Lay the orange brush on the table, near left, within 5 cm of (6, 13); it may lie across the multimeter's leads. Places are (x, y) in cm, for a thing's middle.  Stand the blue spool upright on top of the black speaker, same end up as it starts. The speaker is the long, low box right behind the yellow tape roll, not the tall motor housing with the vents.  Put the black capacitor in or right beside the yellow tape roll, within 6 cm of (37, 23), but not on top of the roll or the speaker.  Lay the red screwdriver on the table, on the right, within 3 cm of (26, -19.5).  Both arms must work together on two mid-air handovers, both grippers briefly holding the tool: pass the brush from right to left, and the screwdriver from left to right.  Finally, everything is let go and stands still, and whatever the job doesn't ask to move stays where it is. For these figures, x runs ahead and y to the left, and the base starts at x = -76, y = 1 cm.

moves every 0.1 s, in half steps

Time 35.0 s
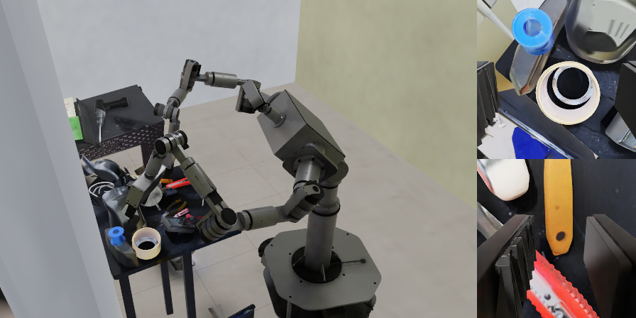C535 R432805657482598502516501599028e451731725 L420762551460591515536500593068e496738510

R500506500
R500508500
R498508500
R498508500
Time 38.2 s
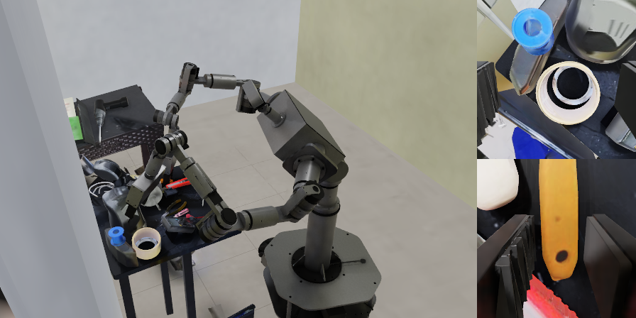C535 R430812657481598502516501599028e449734725 L420762551460591515536500593068e496738510

R500508500
R500506500
R500508500
R498508500
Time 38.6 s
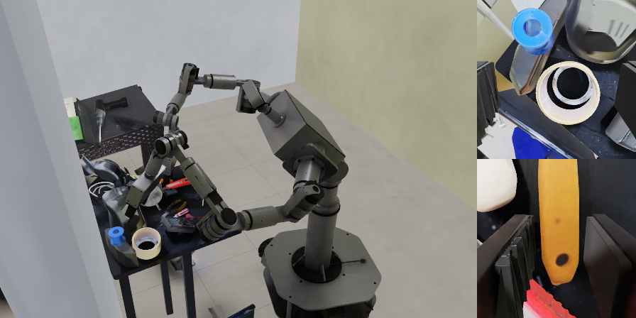C535 R430813657481598502516501599028e449735725 L420762551460591515536500593068e496738510

R500508500
R500508500
R498508500
R500506500
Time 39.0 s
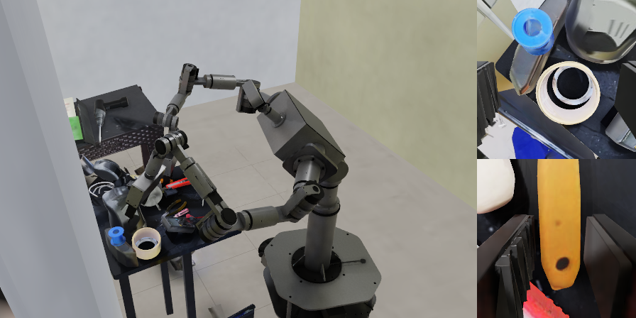C535 R430814657481598502516501599028e449735725 L420762551460591515536500593068e496738510

hold
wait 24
R500504500500500500479
R500504500500500500479
R498502498500500500492
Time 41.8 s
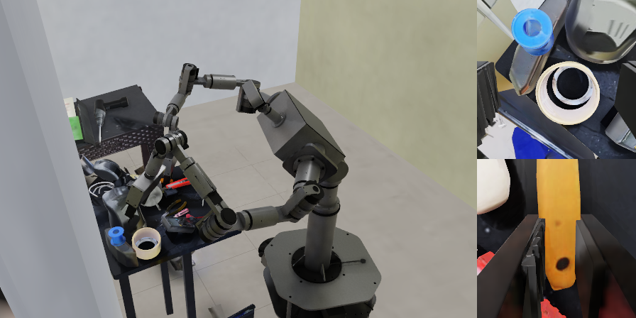C535 R430814657481598502516501599015e449735725 L420762551460591515536500593068e496738510

R500500502500500500493
R500502500500500500493
R504458499500498500490
R508414500500494500490
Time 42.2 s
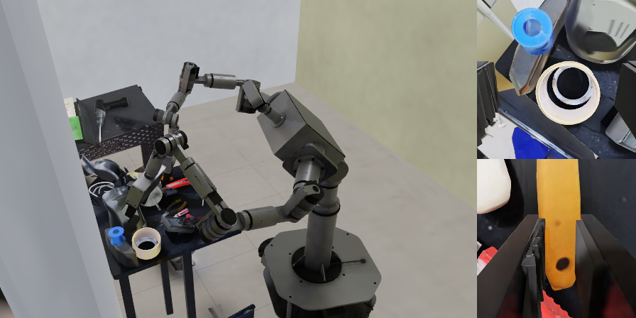C535 R430808658481598503515500599015e450733726 L420762551460591515536500593068e496738510

R517402497498482500490
R527410499498474500490
R535414499500468500490
R539418497500464502490
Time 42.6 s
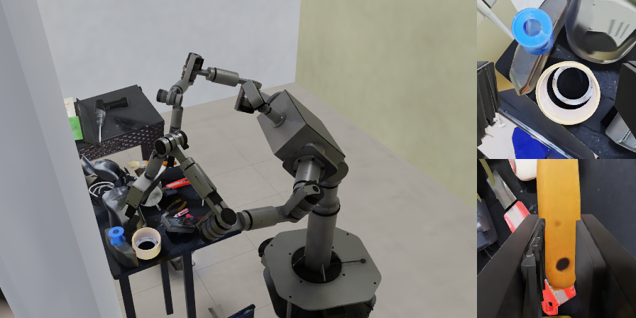C535 R437789658481598499494500600015e453723728 L420762551460591515536500593068e496738510

R539420497498464502490
R539418499498464500490
R522452500500480500490
R504488499
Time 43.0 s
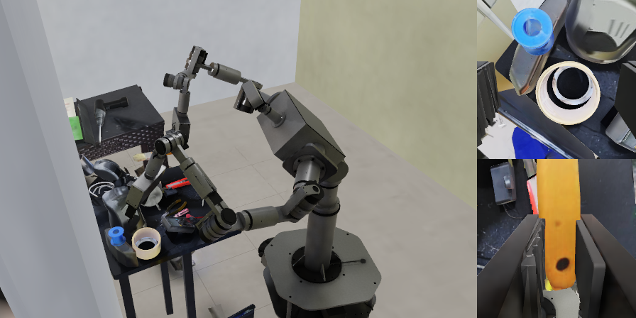C535 R443776657482598494474501596015e456717730 L420762551460591515536500593068e496738510

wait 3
R502502498500498500490e498502500
R505502495500490498490e498502498
R508502489500482498490e499502496
R513504486500474498490e499504494
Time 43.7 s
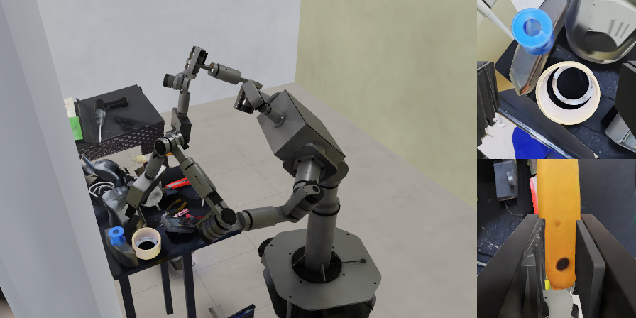C535 R444776656483598493465500594015e456718729 L420762551460591515536500593068e496738510

R518504483502464498490e500504492
R522504480502458498490e500504490
R525502476500454498490e500504490
R525502474500452498490e500506490
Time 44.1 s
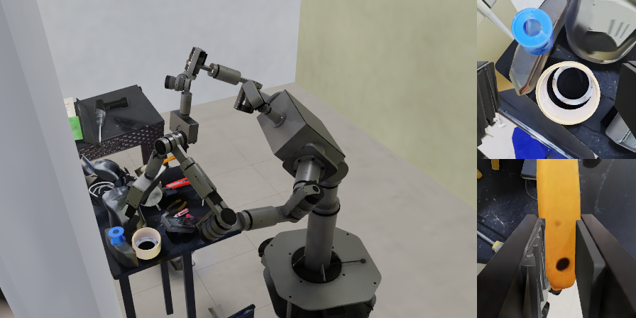C535 R448777652487599489436500577015e456718728 L420762551460591515536500593068e496738510

R527502475500450498490e501506486
R529502475500448498490e500506488
R529502475500448500490e502506488
R529502475498450500490e500506488
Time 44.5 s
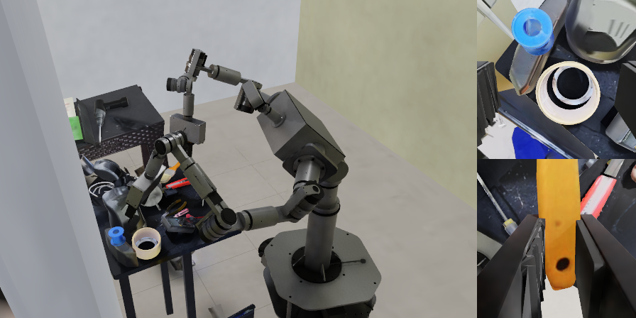C535 R454777646492599486411500547015e456719725 L420762551460591515536500593068e496738510

R527502479498454500490e500506490
R524502480498458500490e502504490
R522500482498464502490e502504492
R517500487498470502490e499504494
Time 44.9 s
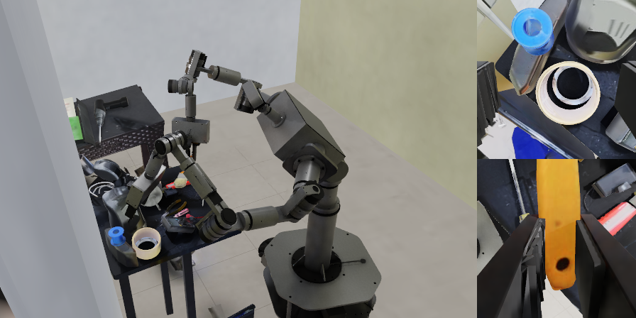C535 R459776643497598483402501521015e456720724 L420762551460591515536500593068e496738510

R514500491498478500490e499504496
R507502493500488500490e501502496
R503502496e500502498
hold
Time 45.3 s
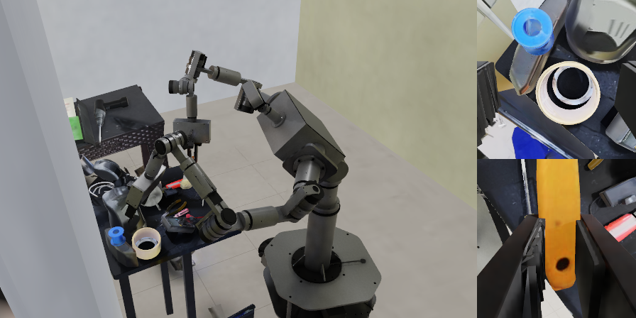C535 R461776641498598482401500510015e457720723 L420762551460591515536500593068e496738510

hold
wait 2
L504502511498504500500e497500504
L512500543493518497500e487492524
L525496582485538493500e474480552
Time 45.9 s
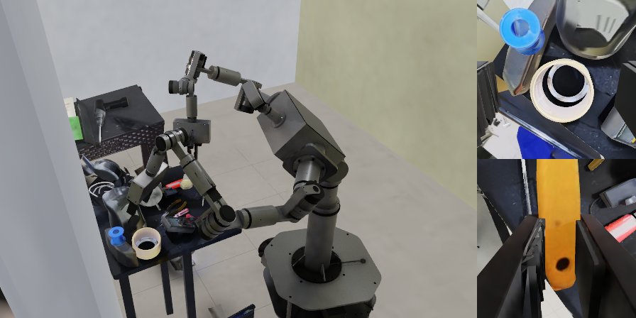C535 R461776641498598482400500510015e457720722 L423762557464592515545504589068e495736514

L540496618482556488500e466472577
L557498642478568486500e464468597
L574500651475574485500e467466612
L586502650475578485500e476470622
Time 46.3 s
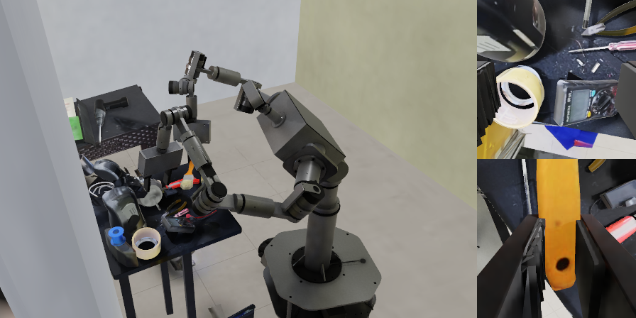C535 R461776640498598482400500510015e456720722 L436762586481597512584510554068e489729534

L594506639475578483500e484476621
L596510621477574483500e493482615
L587510597481562484500e501488598
L569508571486546487500e503492576
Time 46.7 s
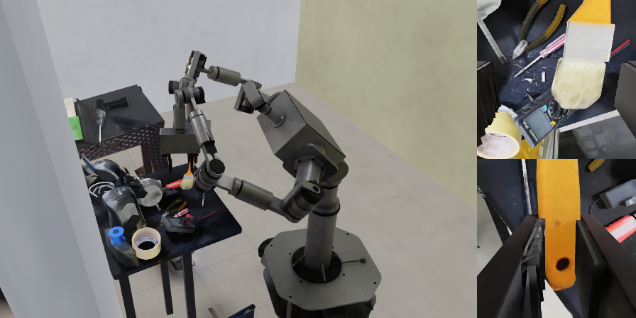C535 R461776641498598482400500510015e457720722 L455763609497600501600503505068e487725556

L543506541493528493500e504498544
L515504515496510497500e501502516
L502502502
hold
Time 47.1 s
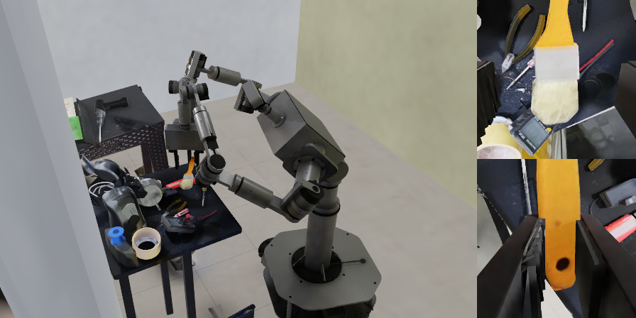C535 R461776641498598482400500510015e457720722 L459763613499600499600500497068e487726560

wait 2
L498530500e490520488
L498584498e476556467
L501596496e475564462
L501550494e488534479
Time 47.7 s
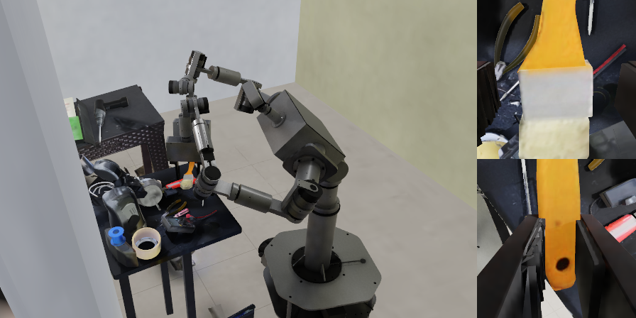C535 R461776641498598482400500510015e457720722 L459776613500600499600500497068e484733556

L501512496
hold
hold
hold
L500502500500500500460
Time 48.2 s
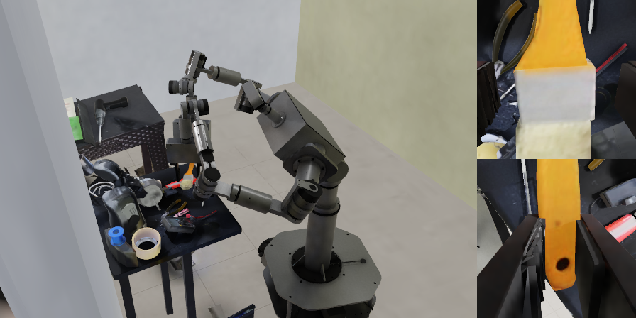C535 R461776641498598482400500510015e457720722 L459778612500600499600500497056e484734556

L500502500500500500460
L500502500500500500481
L500502500500500500489
L500500500500500500490
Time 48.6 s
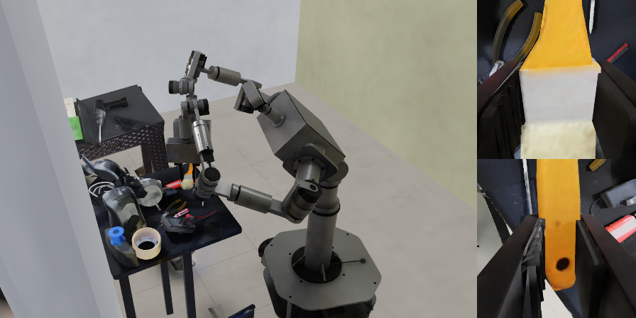C535 R461776641499598482400500509015e457720722 L459778612500600498600500497035e484734556

L500500502502500498490
hold
hold
hold
hold
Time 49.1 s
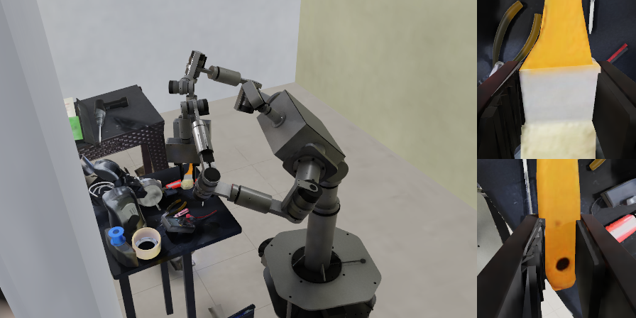C535 R461776641499598482400500509015e457720722 L459778612500600499600500496035e484734556

R500502500500500500525
R500502500500500500525
R500500500500500500509
hold
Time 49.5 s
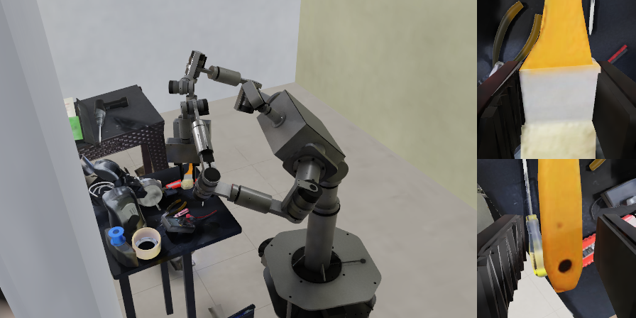C535 R461776641499598482400500510040e457720722 L459778612500600499600500497035e484734555

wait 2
R500460512
R499418524
R493406535
R489412547
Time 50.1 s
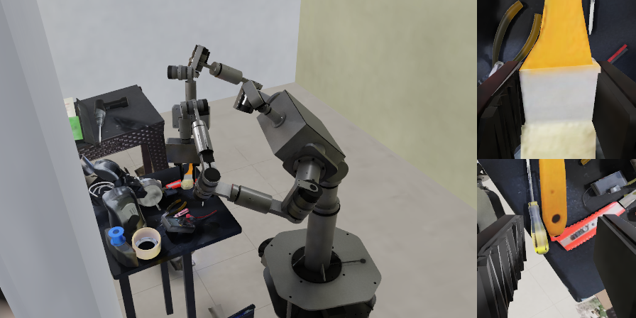C535 R460761647498598482400500510040e459714725 L459778612500600499600500497035e484734555

R493450527
R499486506
hold
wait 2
L503506496498498500490e498502498
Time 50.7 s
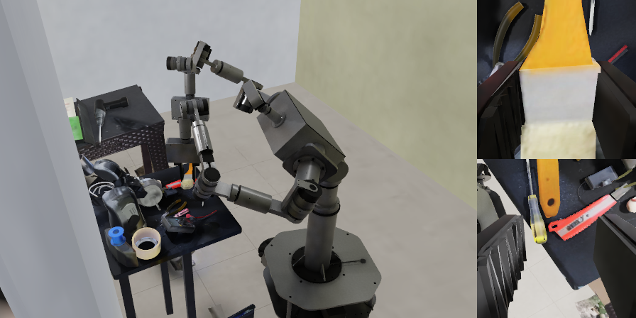C535 R460757649498598481401500510040e460711727 L459778612500600499600500497035e483734555

L507516493500494502490e496510487
L516528489500488502490e495518473
L528542483500484500490e493526464
L537552479500482500490e495532454
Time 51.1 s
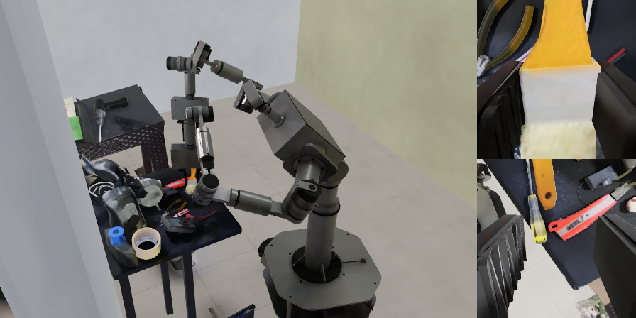C535 R460757649498598481401500510040e461711727 L462782610498600499600502505035e483737551

L546558472500480502490e496536446
L556562466500478500490e499538443
L564564464500478498490e501538441
L567562460500480498490e505538444
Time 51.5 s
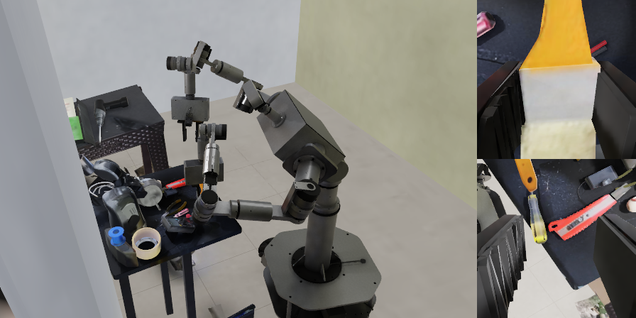C535 R460757649498598481401500510040e461711727 L476797603498600500597502524035e483745538

L565558462500482498490e506534448
L558550464500484498490e508528459
L546536472500488498490e506522469
L528522483500494498490e503512482
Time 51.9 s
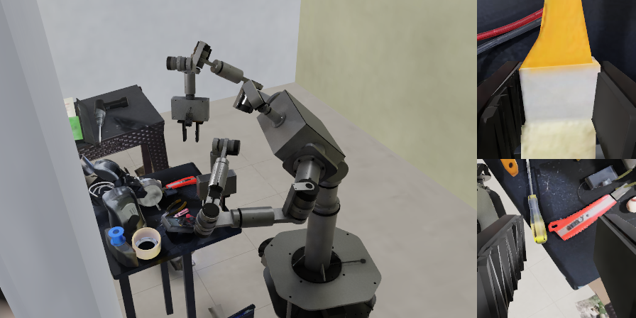C535 R460757649498598481401500510040e461711727 L487806597499600500594501533035e484750530

L509508494e501506494
hold
hold
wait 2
L500514500
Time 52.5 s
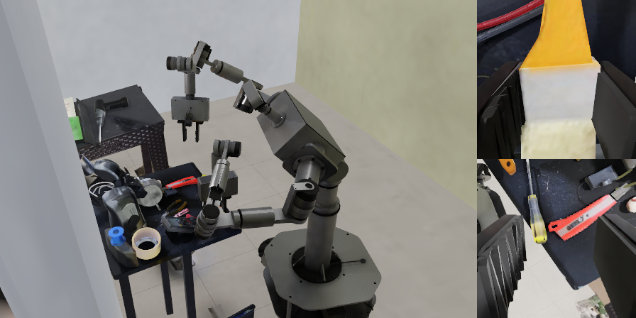C535 R460757649498598481401500510040e461711727 L488806596500600500594500534035e484751529

L500526500
L502520498
L502518498
L500520500e497528506
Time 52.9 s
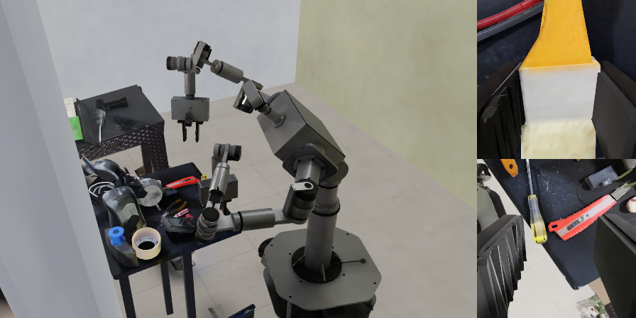C535 R460757649498598481401500510040e461711727 L487811596500600500594500534035e484754529

L500522500e497532506
L502520500
L500510500498500500516
L500504500498500500516
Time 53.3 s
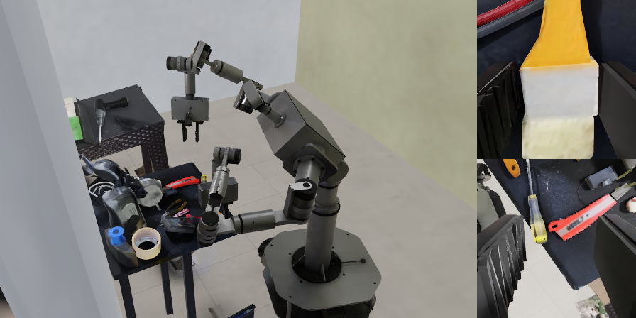C535 R460757649498598481401500510040e460711727 L488814596500600500594500534047e484758529

L500500500500500500505
hold
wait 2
L500472500500496500500
L500444500500494502500
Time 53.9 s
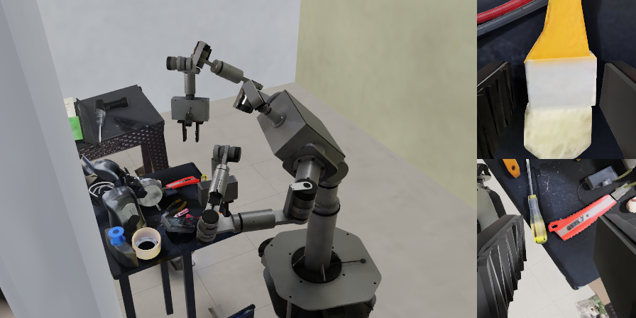C535 R460757649498598481401500510040e460711727 L488810596500600499593501536050e484755530

L500434502501484504500
L500436502503474505500e498470510
L498438502503470505478e500470510
L500440502503466505478
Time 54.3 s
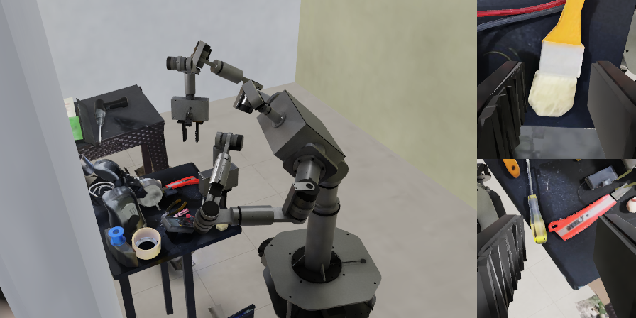C535 R460757649498598481401500510040e460711727 L487797596497600500584503554033e484748532

L500464502501480504493
L498490502
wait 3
L498500500500498500500e500500502
L493502505500488500500e499500506
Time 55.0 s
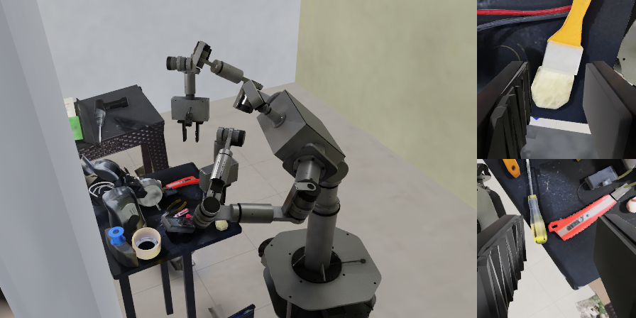C535 R460757649498598481401500510040e460711727 L487793596495600501580504560030e484745532

L484504509500476500500e498500510
L473504511500466502500e497498514
L466506516500456502500e497498518
L460508517500446502500e496498522
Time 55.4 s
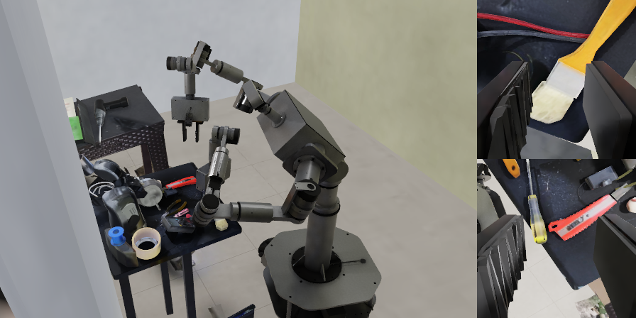C535 R460757649498598481401500510040e460711727 L482794599494600499563505578030e483744535

L454510515499442504500e495498524
L450512517499438506500e495498526
L446512514498432508500e495496527
L445514512498432508500e495498527
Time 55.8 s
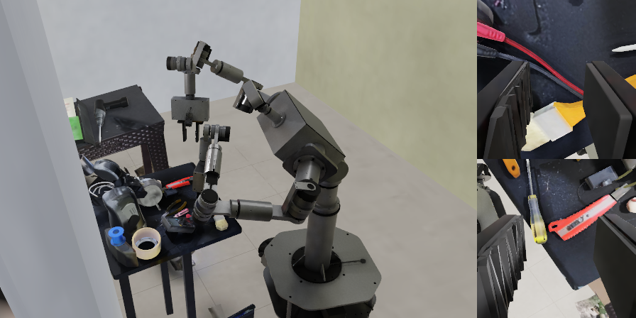C535 R460757649498598481401500510040e460711727 L470796602490599495513507599030e482744540

L443514509498432510500e497498528
L444512505500434512500e497498528
L444512503499436514500e497500524
L449512500499440514500e497500526
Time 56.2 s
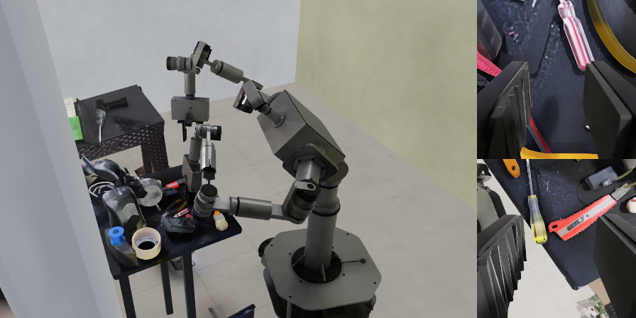C535 R460757649498598481401500510040e460711727 L458798603484598488463505593030e482743546

L453510499500448512500e498500522
L460508498500456512500e498498520
L468506498500462510500e499500516
L476504497500472508500e500500510
